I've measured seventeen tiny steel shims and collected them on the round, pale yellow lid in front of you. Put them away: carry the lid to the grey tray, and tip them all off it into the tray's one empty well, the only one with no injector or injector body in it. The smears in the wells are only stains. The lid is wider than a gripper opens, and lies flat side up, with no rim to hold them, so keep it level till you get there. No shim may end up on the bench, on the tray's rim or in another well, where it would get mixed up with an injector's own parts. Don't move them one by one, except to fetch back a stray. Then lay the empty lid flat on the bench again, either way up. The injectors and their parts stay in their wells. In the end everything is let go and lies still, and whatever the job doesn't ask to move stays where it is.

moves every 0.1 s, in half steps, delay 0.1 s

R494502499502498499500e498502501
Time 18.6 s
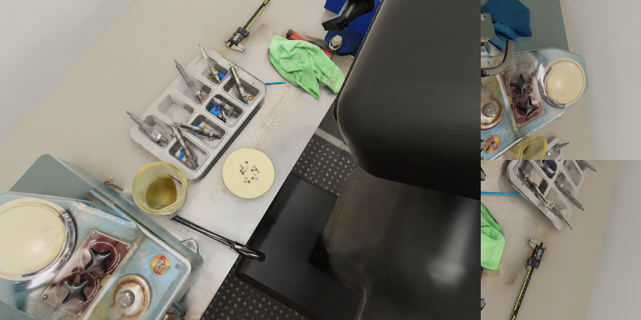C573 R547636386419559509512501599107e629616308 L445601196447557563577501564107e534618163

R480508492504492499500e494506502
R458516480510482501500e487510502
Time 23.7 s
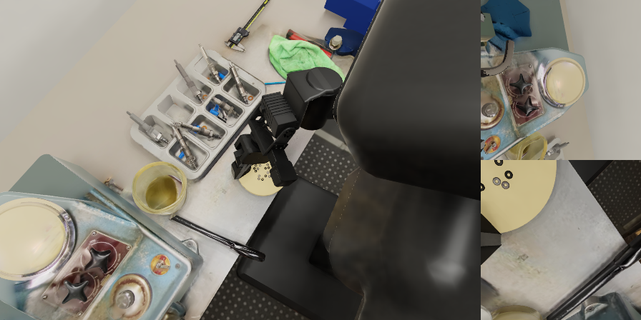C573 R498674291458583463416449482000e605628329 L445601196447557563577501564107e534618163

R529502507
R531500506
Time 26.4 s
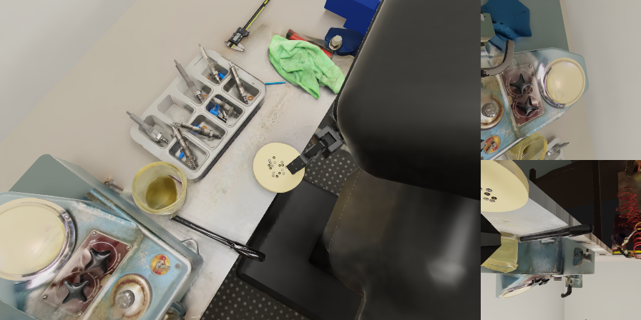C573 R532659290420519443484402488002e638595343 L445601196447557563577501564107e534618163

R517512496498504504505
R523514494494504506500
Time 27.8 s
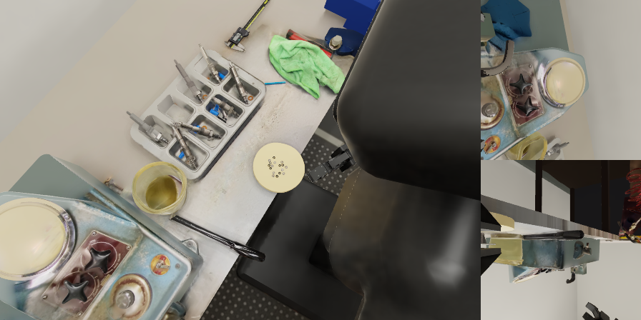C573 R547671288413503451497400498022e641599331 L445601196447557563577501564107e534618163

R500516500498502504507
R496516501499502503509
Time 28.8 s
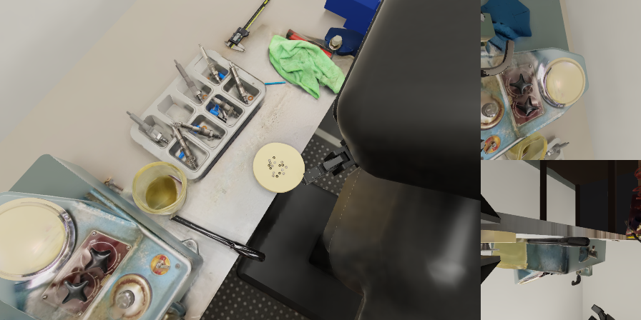C573 R542676288411500454500400500031e638604328 L445601196447557563577501564107e534618163

R486498500
R487498499
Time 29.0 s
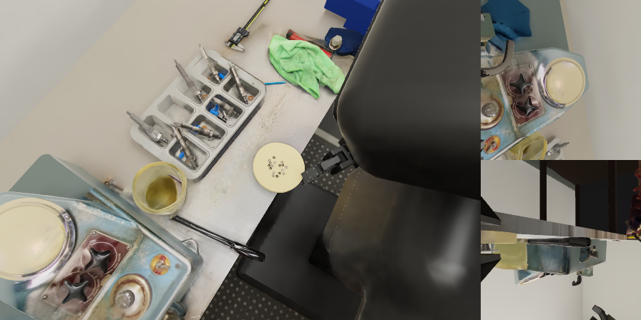C573 R541676288411501454499400500031e637605328 L445601196447557563577501564107e534618163

R489498498
R490500499
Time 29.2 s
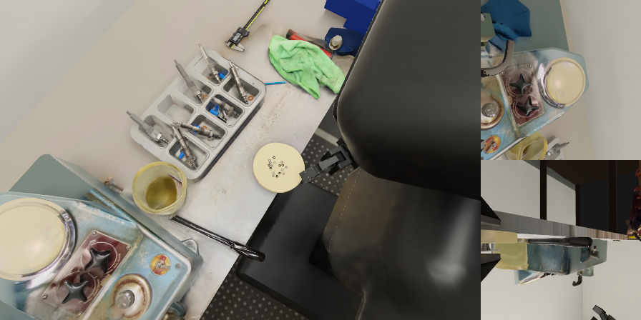C573 R540676288411501454499400500030e637605328 L445601196447557563577501564107e534618163

R490500499
R490500499
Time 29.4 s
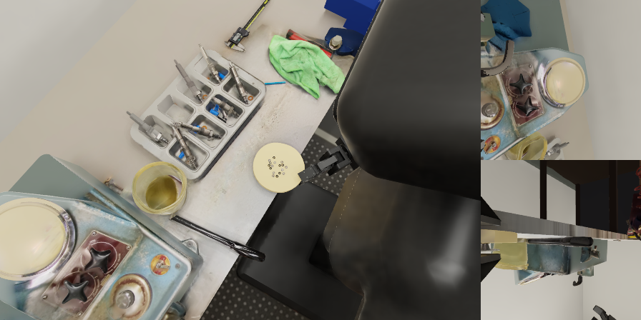C573 R539676288411500454500400500030e637606328 L445601196447557563577501564107e534618163

R492500498
R492500498
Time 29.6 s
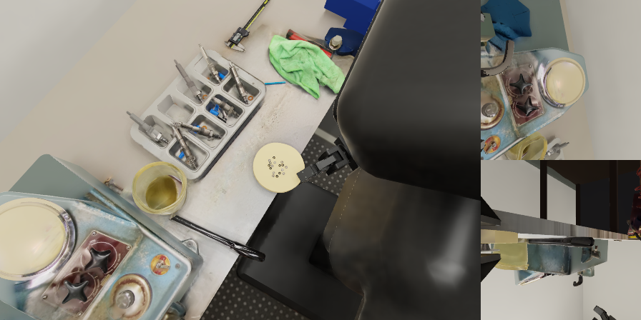C573 R539676288411500454500400500030e636606328 L445601196447557563577501564107e534618163

R492500498
R492500498
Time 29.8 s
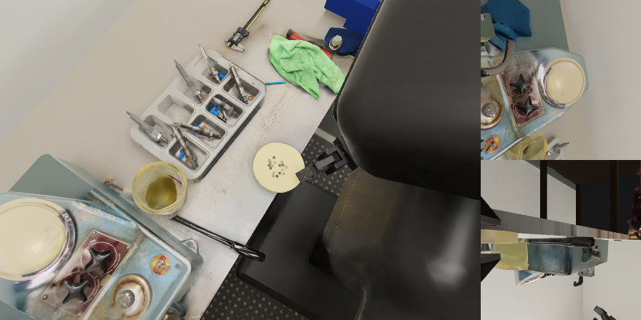C573 R538676288411500454500400500030e636607328 L445601196447557563577501564107e534618163

R492500498500500500494
R492500498500500500494
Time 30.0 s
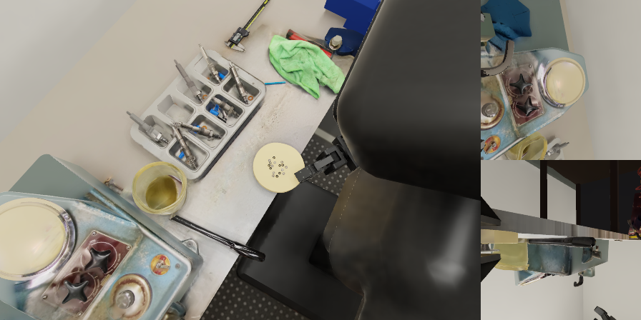C573 R537676288411501454500400500030e636607328 L445601196447557563577501564107e534618163

R492498498500500500495
R492498498
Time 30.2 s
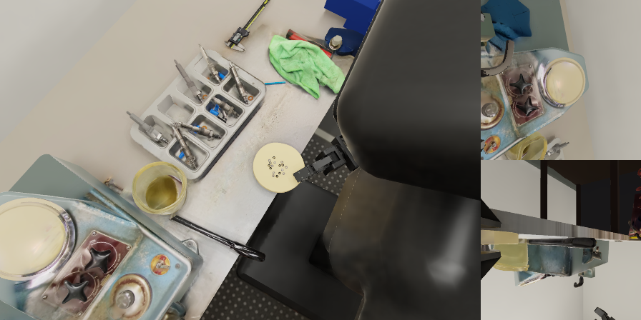C573 R537676288411501454499400500026e636607328 L445601196447557563577501564107e534618163

R494498499498500501491
R497498499498500501492
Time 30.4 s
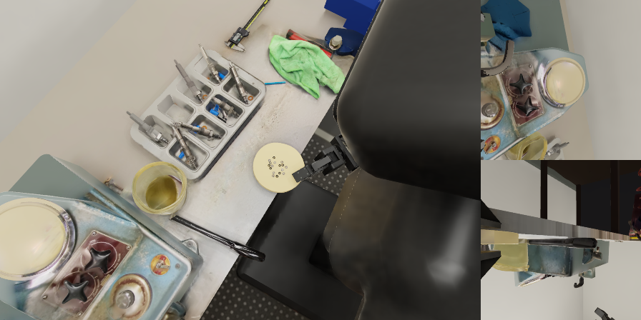C573 R536676288411501454499400500023e635607328 L445601196447557563577501564107e534618163

R499498498498500501490
R499498498500500500494
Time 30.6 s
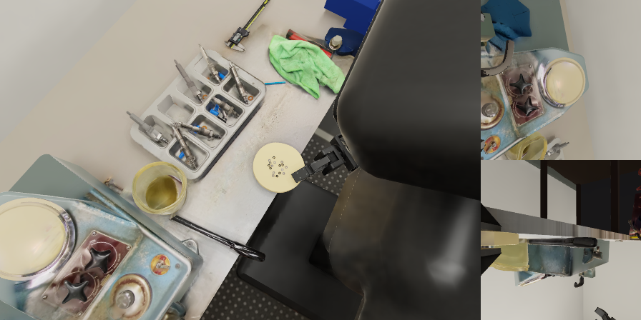C573 R536676288411501454500400500016e635607328 L445601196447557563577501564107e534618163

R499498498500500500484
R500498500500500500485
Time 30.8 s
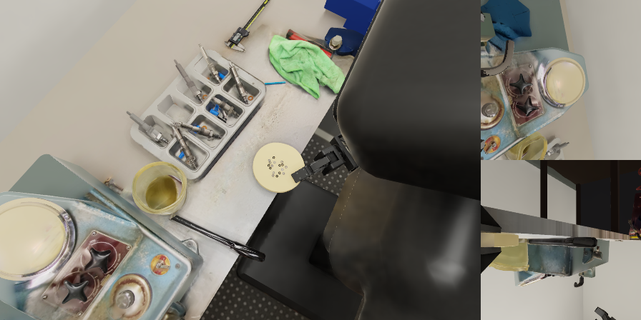C573 R536676288411501453499400500014e635607328 L445601196447557563577501564107e534618163

R500498500500500500486
R500498500500500500486
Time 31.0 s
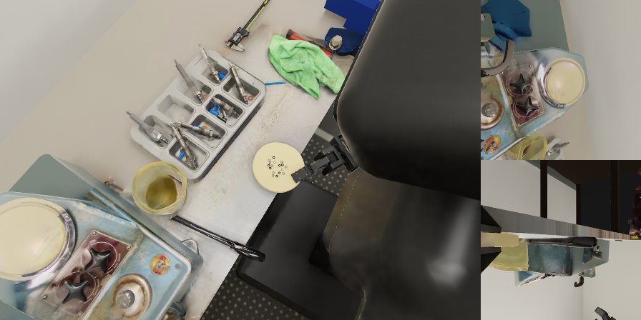C573 R536676288411501454499400500014e635607328 L445601196447557563577501564107e534618163

hold
hold
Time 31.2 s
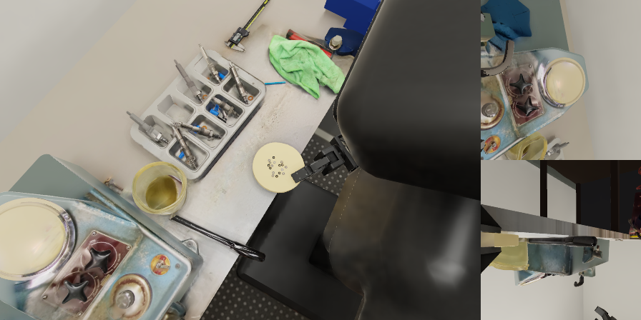C573 R536675288411500454500400500014e635607328 L445601196447557563577501564107e534618163

hold
R500496500
R500490500
R494476506
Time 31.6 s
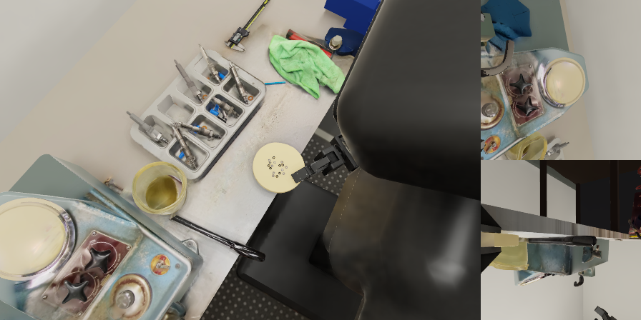C573 R536675288412500453499400500014e636607328 L445601196447557563577501564107e534618163

R489466512
R478452522
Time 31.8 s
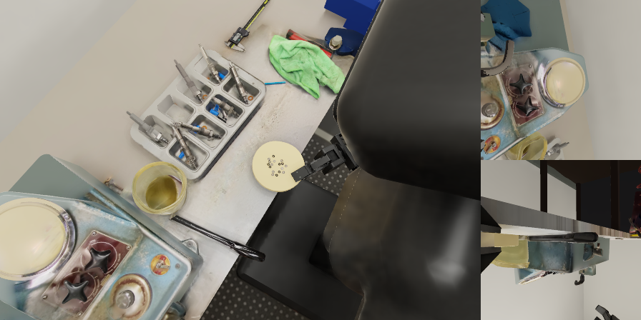C573 R535671289411501454499400500014e637605330 L445601196447557563577501564107e534618163

R473442528
R466434535
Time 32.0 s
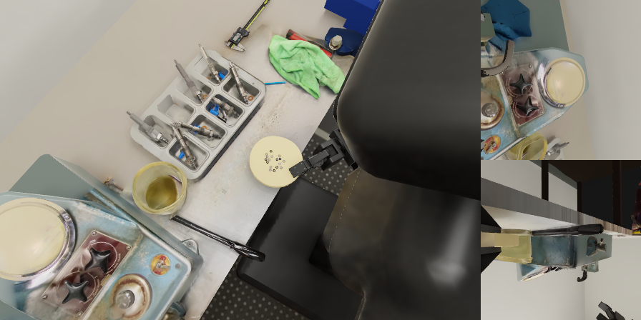C573 R532666292411501454499400500014e637603333 L445601196447557563577501564107e534618163

R461432538
R457432540
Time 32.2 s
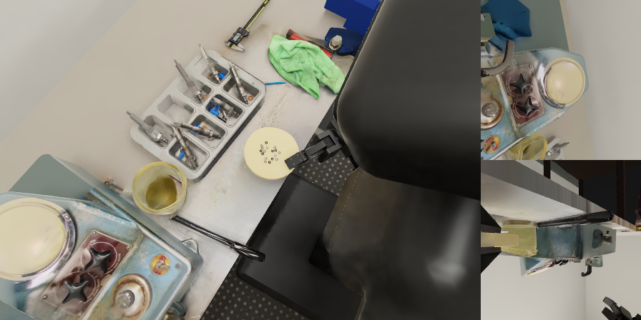C573 R529661295411501454499400500014e638601335 L445601196447557563577501564107e534618163

R457432540
R464440536
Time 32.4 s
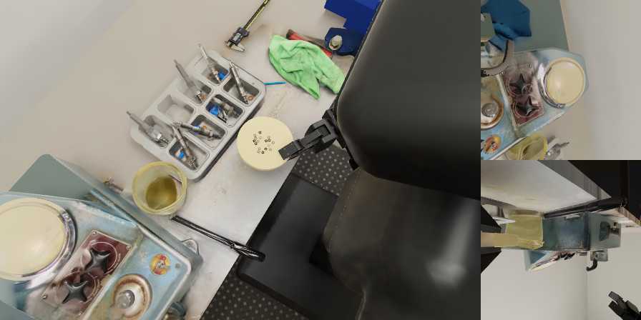C573 R524654299411501454499400500014e637599339 L445601196447557563577501564107e534618163

R469450530
R480466521
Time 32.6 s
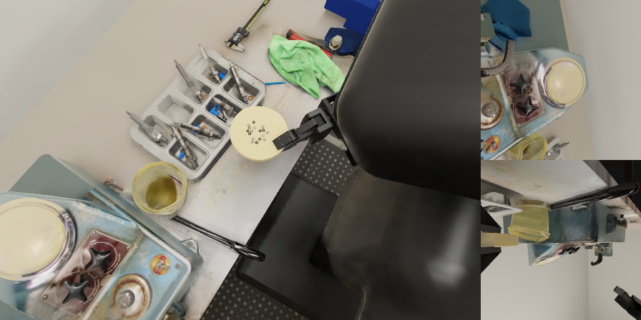C573 R521648302411501454499400500014e637597342 L445601196447557563577501564107e534618163

R487478513
R494490506
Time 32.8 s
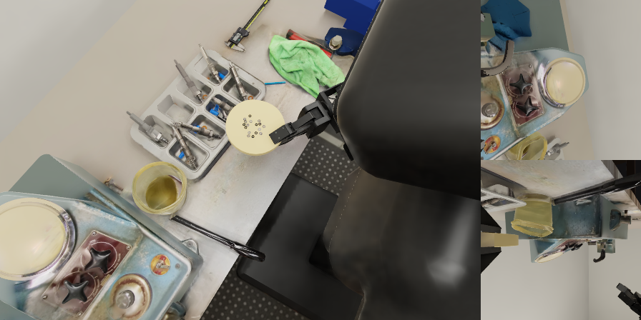C573 R519645305411501454499400500014e636596344 L445601196447557563577501564107e534618163

hold
hold
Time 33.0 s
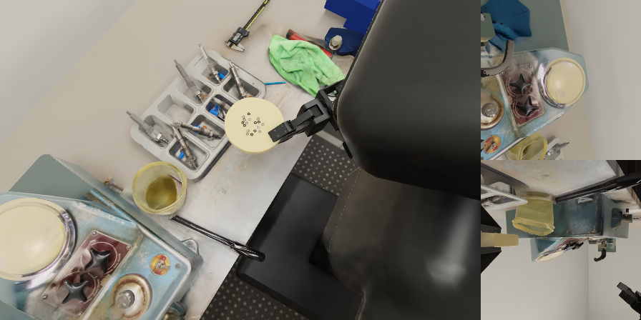C573 R518644305411500454500400500014e636596345 L445601196447557563577501564107e534618163

hold
R497504502e496506501
R484516513e484516506
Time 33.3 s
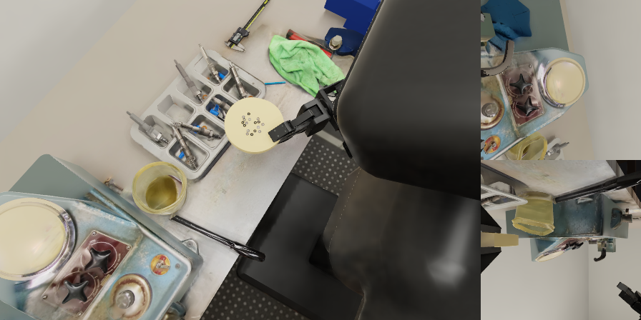C573 R518645305412501453499400500014e636597345 L445601196447557563577501564107e534618163

R467528529e467532512
R447536547e451542520
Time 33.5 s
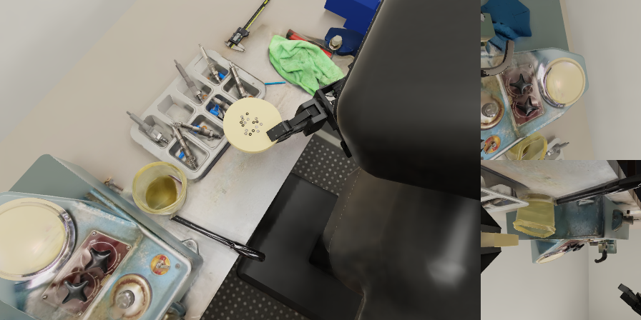C573 R517647306412501453499400500014e634598345 L445601196447557563577501564107e534618163

R431536563500498500490e437548528
R417532574e424548534
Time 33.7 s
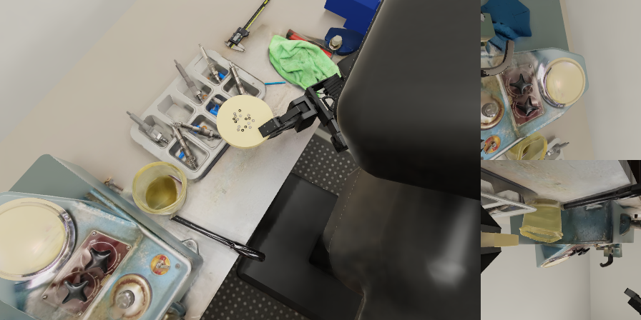C573 R512651311412501453498400501014e629602348 L445601196447557563577501564107e534618163

R407522584e415542538
R400510588e411534540
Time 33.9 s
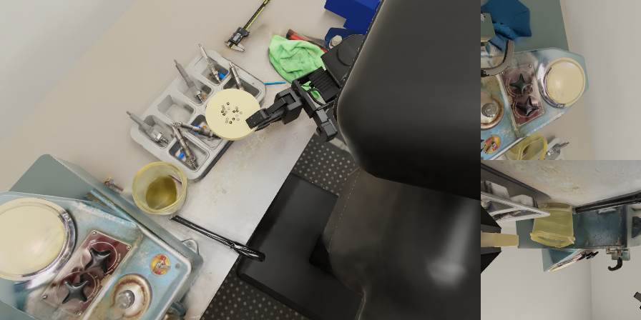C573 R504654319412501452498400501014e622607351 L445601196447557563577501564107e534618163

R401498590e411524540
R406486586e415514538
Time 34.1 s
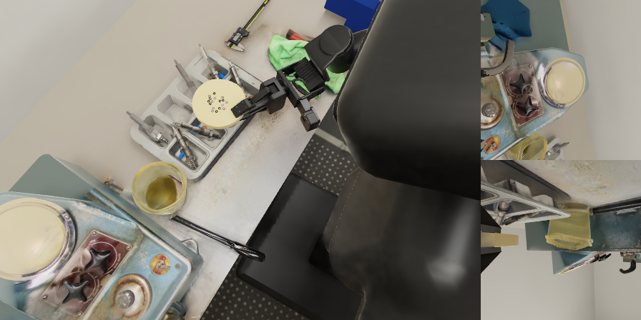C573 R495655327412502452498400501014e613610355 L445601196447557563577501564107e534618163

R418478576502502503490e428506533
R436476559503502505490e445500525
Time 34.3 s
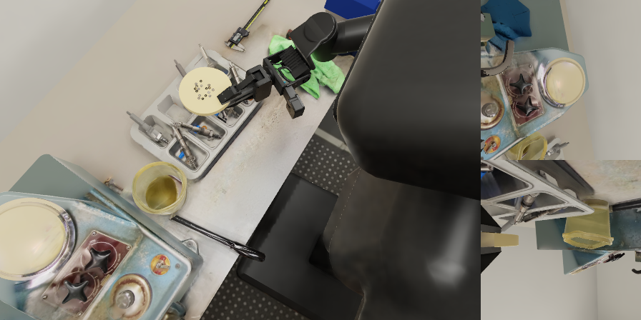C573 R486654336412501453498400501014e605611358 L445601196447557563577501564107e534618163

R461484535e467500515
R483492514e484500506
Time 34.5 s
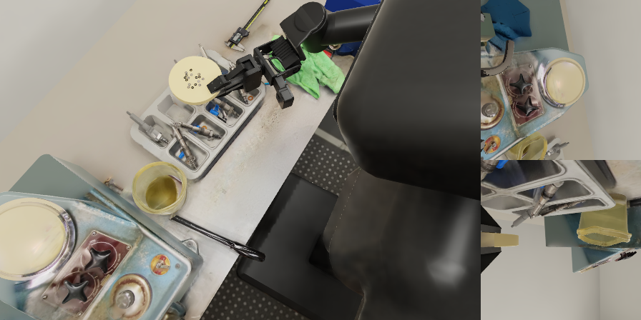C573 R480652342412501453500400499014e600611361 L445601196447557563577501564107e534618163

R494498502
hold
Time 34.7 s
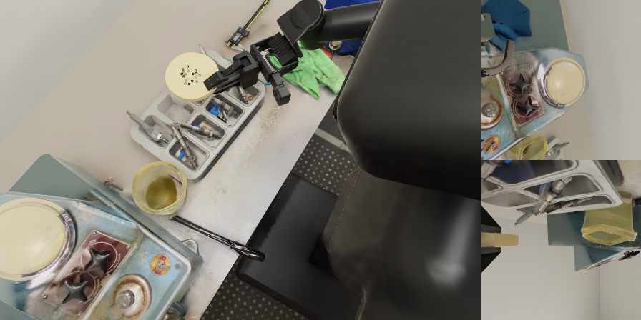C573 R480652342412501453500400499014e599611361 L445601196447557563577501564107e534618163

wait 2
R500504500503502498490
R500508500508502494490
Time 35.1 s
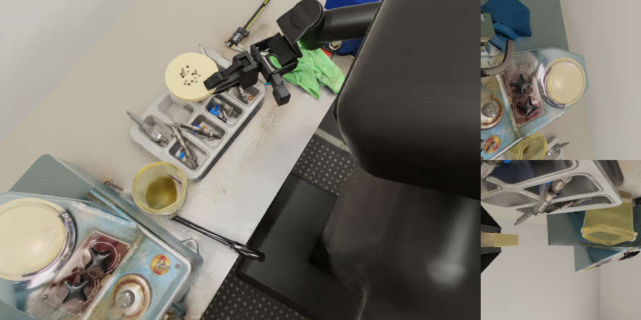C573 R479652342412501453499400499014e599611361 L445601196447557563577501564107e534618163

R501514502511500491490
R501514504513500491490
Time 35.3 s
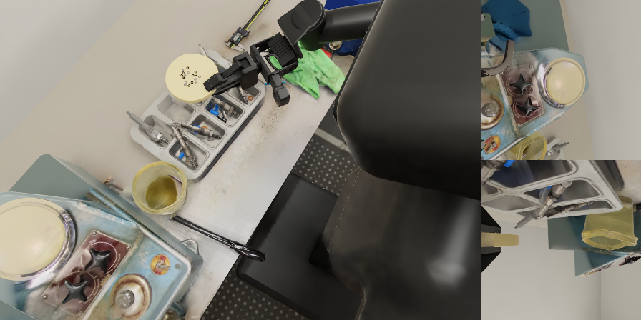C573 R479653342411505454497400496014e600611361 L445601196447557563577501564107e534618163

R501508504508500494490
R499506503508500494490
